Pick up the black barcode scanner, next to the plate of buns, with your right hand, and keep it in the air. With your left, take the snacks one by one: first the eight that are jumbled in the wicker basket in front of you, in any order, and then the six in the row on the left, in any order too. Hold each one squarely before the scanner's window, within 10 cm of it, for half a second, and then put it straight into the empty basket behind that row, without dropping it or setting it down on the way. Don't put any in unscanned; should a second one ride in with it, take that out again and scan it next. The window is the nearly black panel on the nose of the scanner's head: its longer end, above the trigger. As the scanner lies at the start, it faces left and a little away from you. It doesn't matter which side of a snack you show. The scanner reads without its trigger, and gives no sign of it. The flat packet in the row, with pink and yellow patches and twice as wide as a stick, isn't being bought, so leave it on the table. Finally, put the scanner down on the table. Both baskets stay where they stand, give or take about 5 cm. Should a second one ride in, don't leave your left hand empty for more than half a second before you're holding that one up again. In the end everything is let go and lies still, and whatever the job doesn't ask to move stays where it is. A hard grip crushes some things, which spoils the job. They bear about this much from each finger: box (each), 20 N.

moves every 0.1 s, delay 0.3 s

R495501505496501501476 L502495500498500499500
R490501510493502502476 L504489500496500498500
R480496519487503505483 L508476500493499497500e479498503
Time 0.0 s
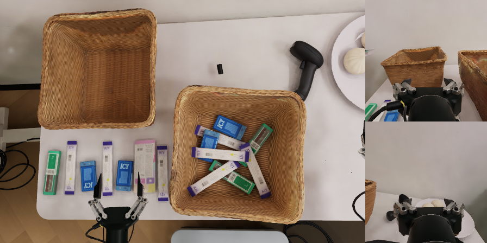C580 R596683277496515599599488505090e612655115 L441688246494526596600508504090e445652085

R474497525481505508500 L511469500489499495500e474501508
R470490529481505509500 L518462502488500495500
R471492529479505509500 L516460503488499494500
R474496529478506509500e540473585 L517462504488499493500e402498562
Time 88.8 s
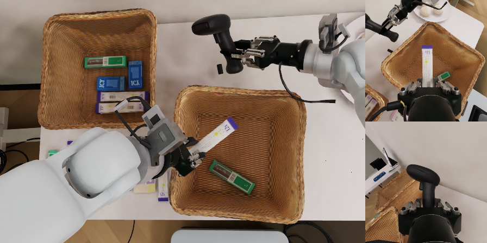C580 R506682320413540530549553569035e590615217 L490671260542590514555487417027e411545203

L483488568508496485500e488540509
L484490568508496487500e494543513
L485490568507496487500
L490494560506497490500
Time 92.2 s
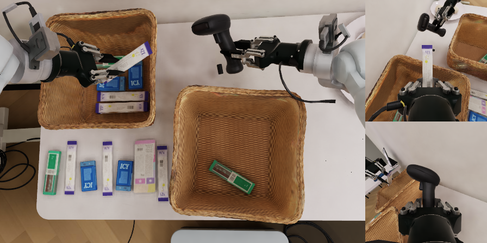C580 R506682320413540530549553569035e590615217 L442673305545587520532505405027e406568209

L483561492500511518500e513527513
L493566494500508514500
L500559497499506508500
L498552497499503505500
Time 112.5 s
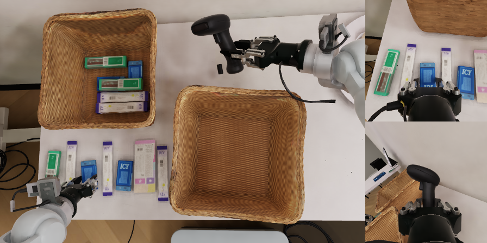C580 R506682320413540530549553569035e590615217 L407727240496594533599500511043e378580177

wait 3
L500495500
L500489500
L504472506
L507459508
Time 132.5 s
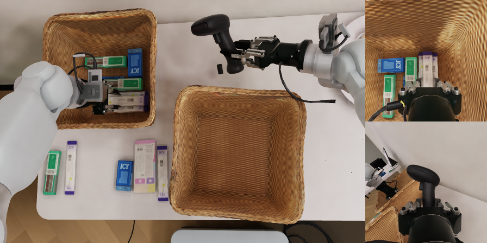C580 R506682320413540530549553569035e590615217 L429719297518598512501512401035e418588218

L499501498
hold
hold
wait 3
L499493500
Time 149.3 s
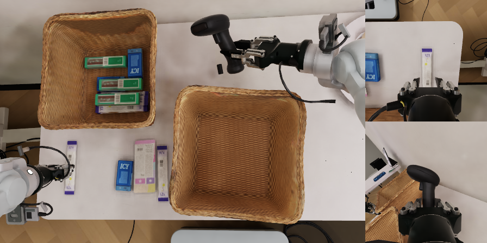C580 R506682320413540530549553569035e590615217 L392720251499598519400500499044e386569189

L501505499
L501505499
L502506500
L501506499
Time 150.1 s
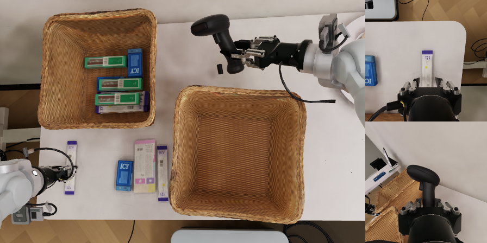C580 R506682320413540530549553569035e590615217 L392725250499598519400500499044e387572191

L500501500500500500492
L501501499500500500492
L501501499500500500492
L501501499500500500492
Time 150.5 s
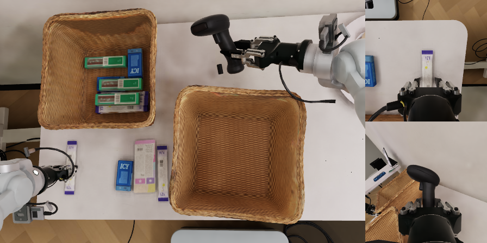C580 R506682320413540530549553569035e590615217 L392726250500598519400500499039e387573192

L500501499500500500492
L500501499500500500492
L500500499500500500492
L500500499500500500495
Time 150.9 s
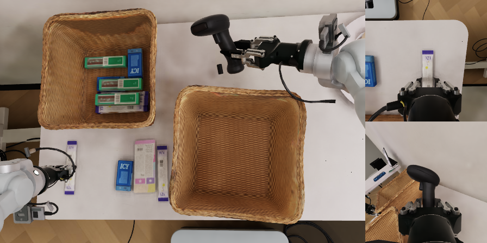C580 R506682320413540530549553569035e590615217 L392726250500598519400500499030e387573192

L500500500500500500495
L500500500500500500506
hold
hold
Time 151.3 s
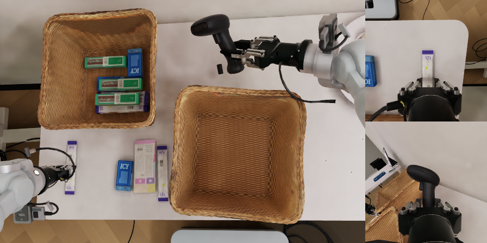C580 R506682320413540530549553569035e590615217 L392726250500598519400500499028e387573192

L499495499
L499489499
L499472498
L500458497
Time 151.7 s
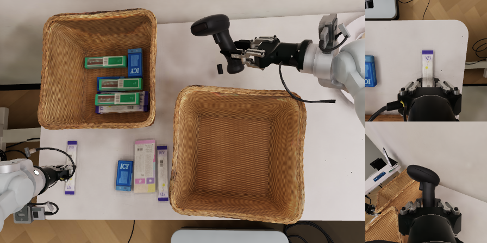C580 R506682320413540530549553569035e590615217 L392726250500598519400500499028e387573191

L506445497502501499500
L510438496503501498500
L515434498505502495500e482474444
L516433500506503494500
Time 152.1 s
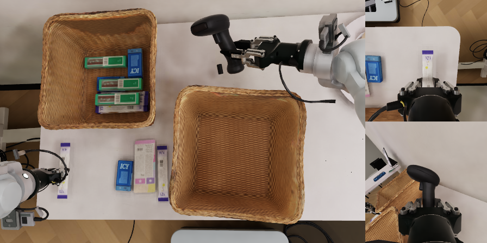C580 R506682320413540530549553569035e590615217 L391714248500598518400500499028e384566183

L517434507508504493500
L518434515509505492500
L520440525510505492500e505476480
L521445534510505492500e510474496
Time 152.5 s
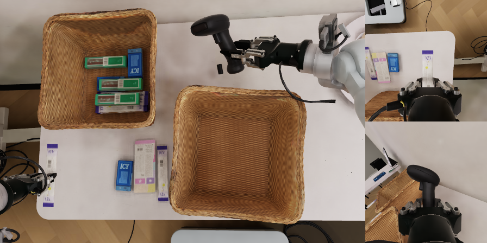C580 R506682320413540530549553569035e590615217 L396688246506597523400505503028e378555164

L527458538510506492500
L534467543510506491500
L542477543510507490500e508496523
L545483544511507490500e511495530
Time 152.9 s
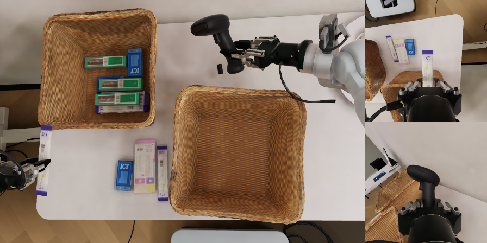C580 R506682320413540530549553569035e590615217 L406665257520592535402517512028e379548156

L547490541510507491500
L549492540509507491500
L550492540509507490500
L550491541510506490500
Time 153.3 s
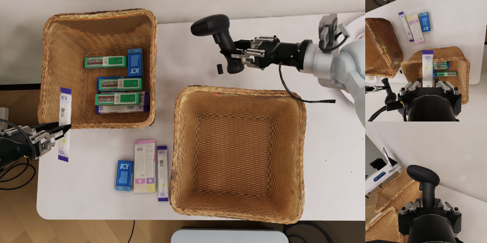C580 R506682320413540530549553569035e590615217 L423655275536581546407527525028e381547164

L549493540510506491500
L550493540509507491500
L550494540508506492500e517520538
L550495541508505493500e518523537
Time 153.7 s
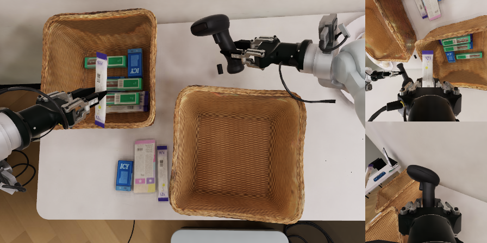C580 R506682320413540530549553569035e590615217 L444651291552567553415535539028e386550179

L551499540508505492500
L550503539507505493500
L541512532505503495500
L535514527504502496500
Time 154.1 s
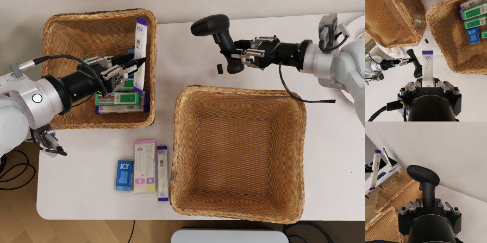C580 R506682320413540530549553569035e590615217 L466648308564554555423539550028e394558194

L521513517503502498500
L512508510
L503502505
L502499502e498505500
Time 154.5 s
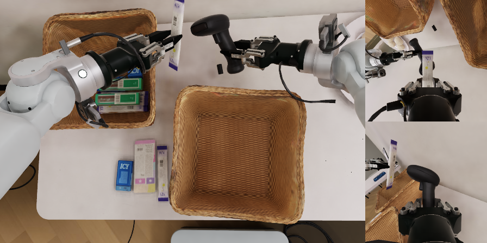C580 R506682320413540530549553569035e590615217 L482652319570545555428541557028e404566207

L500498502e497504499
L499499501
hold
L499498501
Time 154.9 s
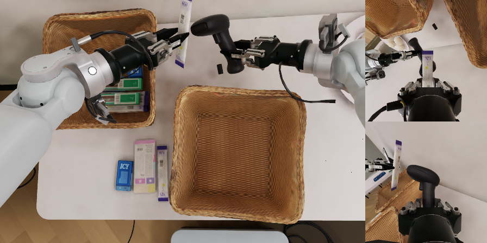C580 R506682320413540530549553569035e590615217 L485654321570545555429540558028e406569209

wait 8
L494500498500501501500
L487500495500503503500
L471506492501507509500
L459511490502511514500
L450516491503513519500
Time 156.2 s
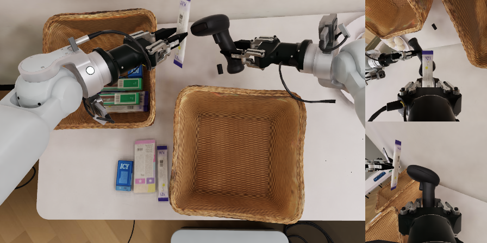C580 R506682320413540530549553569035e590615217 L484654321570545555429540558028e406569209

L449519491503515521500
L453519492503517522500
L456519494504517522500e508498505
L459519494504516522500e509499506
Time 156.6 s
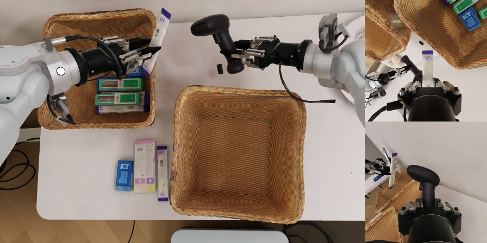C580 R506682320413540530549553569035e590615217 L470658316568557545433525570028e405566207

L461521493503516522500
L464526492502517522500
L465528494502517522500
L470539493502517522500
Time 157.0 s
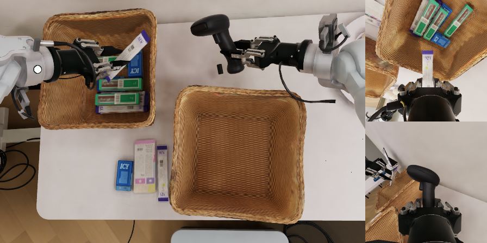C580 R506682320413540530549553569035e590615217 L449668311554578532451498587028e409564210

L476547493502517522500
L485556493501515519500
L493560495501513516500
L497558494500508510500
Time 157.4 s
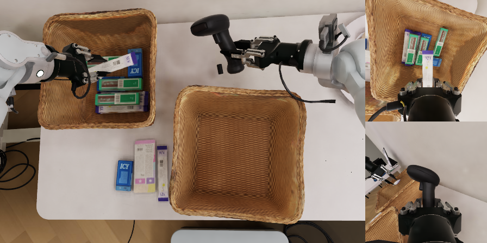C580 R506682320413540530549553569035e590615217 L437679309536590525474484595028e415564214

L500551495499504505500
L498537497500502503500
L500528498
L500516499e498516500
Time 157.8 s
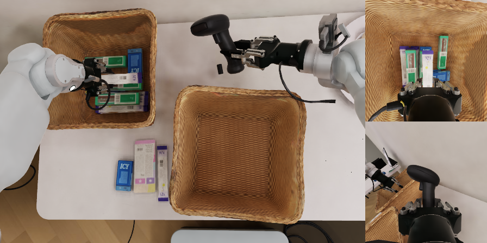C580 R506682320413540530549553569035e590615217 L434701308519596523496478597028e425574220

L501511499e497511499
L502505499499500499514
L500504498499500500511
L501503498500500500508
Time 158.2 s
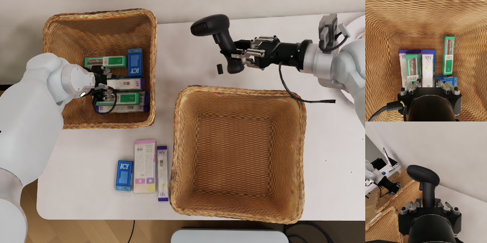C580 R506682320413540530549553569035e590615217 L433713307516596523499477597028e426583221

L501503498
L501502497
L500501498
L500501498
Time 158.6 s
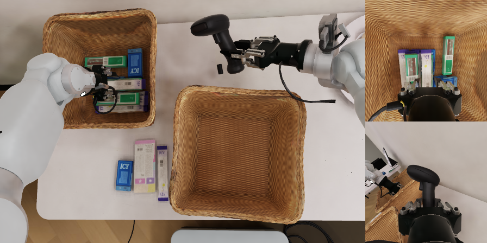C580 R506682320413540530549553569035e590615217 L433714308517596523498477597039e426584221

hold
hold
hold
hold
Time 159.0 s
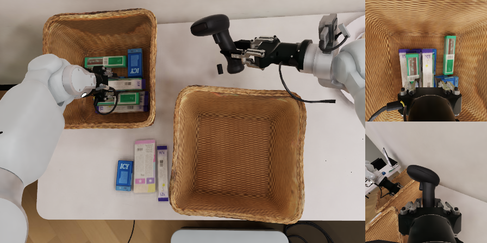C580 R506682320413540530549553569035e590615217 L433714307517596522499478597039e426584221

L500493500
L500486499
L500469495500499500512
L501457489499498500512
L503447482499494499508
L504444474499490498500
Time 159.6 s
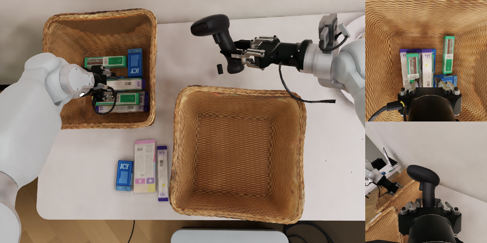C580 R506682320413540530549553569035e590615217 L433710306516596522498478598041e424579220

L505445467498484497500
L506447463498481497500
L507455456497479496500e473456460
L507461451497477496500e470464457
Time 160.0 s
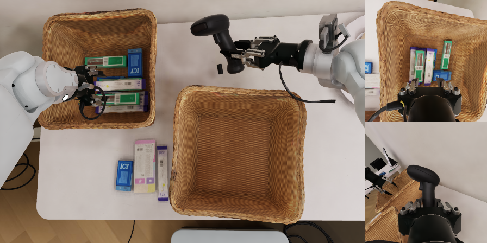C580 R506682320413540530549553569035e590615217 L432689299514596523485479597050e418558213

L509476446497475495500
L511487443497475495500
L509507442496475496500
L508520445496475496500e486499483
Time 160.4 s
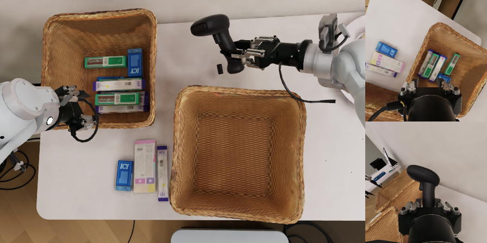C580 R506682320413540530549553569035e590615217 L432672282510597524451484586050e407542198

L507535449496475496500e493505497
L503542456496475497500
L503552458495476496500
L504556462496476496500
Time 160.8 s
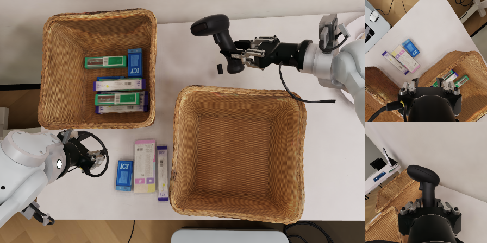C580 R506682320413540530549553569035e590615217 L434675262506597524421490560050e398540187

L504557467496478497500
L504558471496481497500
L503551480497485498500
L501545487497488499500
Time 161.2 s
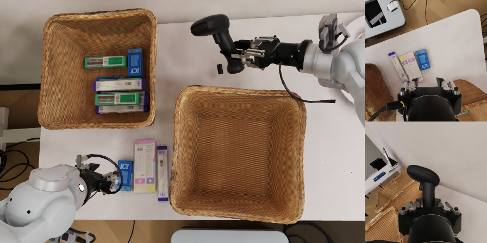C580 R506682320413540530549553569035e590615217 L433696248503598522404497527050e395550191

L501529496499493499500
L500517499499497499500e499516504
L501507501
L501503501
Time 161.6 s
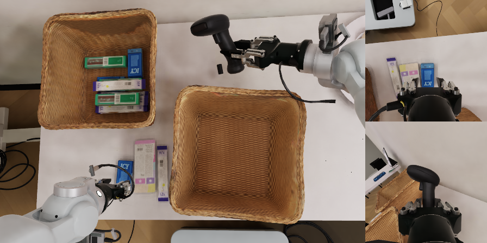C580 R506682320413540530549553569035e590615217 L434715241501598519400500507050e396563198

hold
hold
hold
L500504499
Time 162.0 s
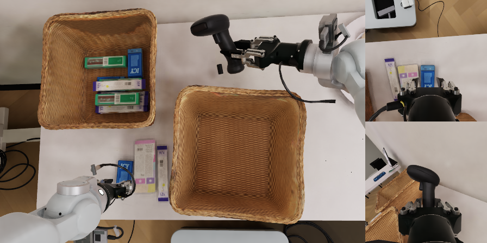C580 R506682320413540530549553569035e590615217 L434718241502598518400501505050e395566199

L499506499
L500505499
L501505499
L501506499
L501505499
L501505500
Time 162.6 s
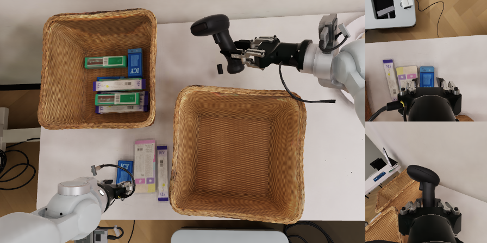C580 R506682320413540530549553569035e590615217 L433719240501598518400501505050e395567200

L501506500
L501505500
L502505500
L502506501
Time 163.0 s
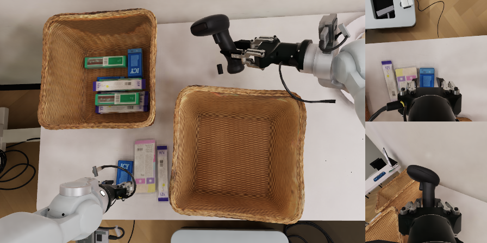C580 R506682320413540530549553569035e590615217 L433722240501598518400501505050e396569200

L501505500
L501505500
L502506501
L502504501500501500495
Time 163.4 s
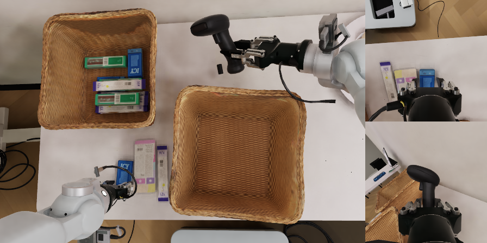C580 R506682320413540530549553569035e590615217 L433724239501598518400501505050e396570201

L501501501501501500495
L502500501501500500493
L502501499500500500493
L501501499500500500493
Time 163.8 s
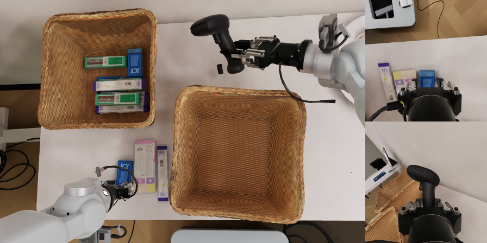C580 R506682320413540530549553569035e590615217 L433725239501598518400500505049e397572202

L501501500500500500494
L501501499500500500495
L500500500500500500495
L500500500500500500506
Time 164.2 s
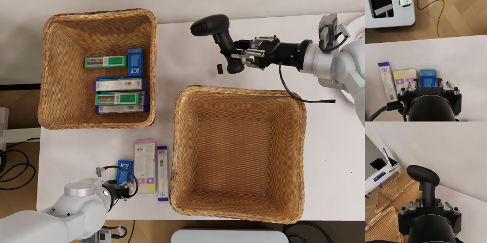C580 R506682320413540530549553569035e590615217 L433725240501598519400500505043e397572202

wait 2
L500495500
L500489500
L502472505
L503459508
L508446516504502498500
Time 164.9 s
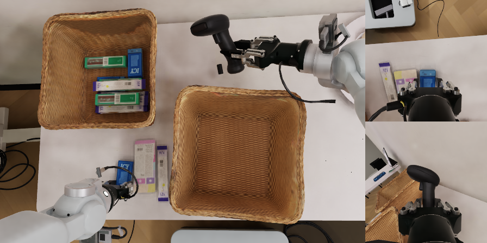C580 R506682320413540530549553569035e590615217 L433724239501598518400500506043e397570201

L511440519506504496500e481470466
L513438523509507494500e477476459
L515437527511509493500
L517438528512510491500
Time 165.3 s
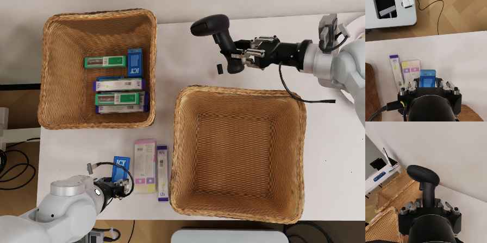C580 R506682320413540530549553569035e590615217 L435707243503598520400502508043e393560194

L518440531514511490500
L519446535514511490500
L522450539515512490500e486509477
L524457547516513489500e491513492
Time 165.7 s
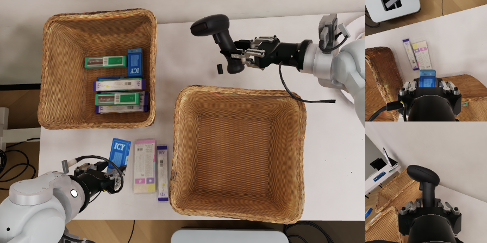C580 R506682320413540530549553569035e590615217 L442682253518593533403510523043e385553178

L527463551516513488500
L527475555515512490500
L528484557515512490500
L528493557514512490500e517518541
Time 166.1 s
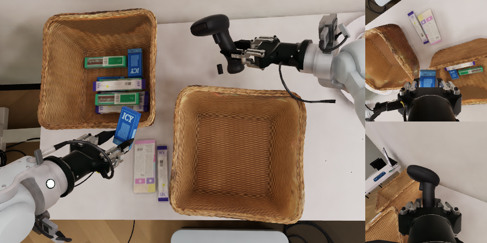C580 R506682320413540530549553569035e590615217 L453662270540579547412518545043e381555172

L526498558513511491500e520524544
L528500558512510492500
L528502558511509493500
L525505551509507494500
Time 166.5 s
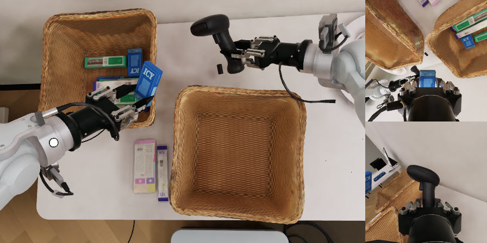C580 R506682320413540530549553569035e590615217 L466655292561560552426519564043e387560185

L521507544507504496500
L514506529504502498500
L509504516502501498500e510516510
L503502508e502510503
